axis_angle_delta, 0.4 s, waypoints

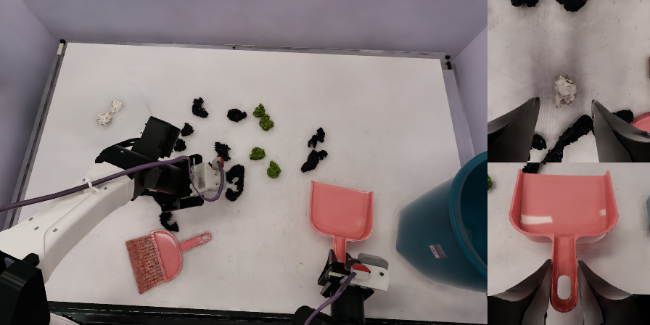R 191 -199 88, 92 -15 -36, -17 -99 0, 25. L 326 141 39, 6 -46 -89, -99 -14 0, 56. Camera 147 2 763, 34 1 -94, 4 -100 1

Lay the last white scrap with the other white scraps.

right position: 0.0 0.0 0.0; rotation: -0.83 0.46 0.32 0.1; gripper: 0.0
left position: 0.4 -0.6 -2.1; rotation: 0.41 0.19 0.89 2.4; gripper: 5.1
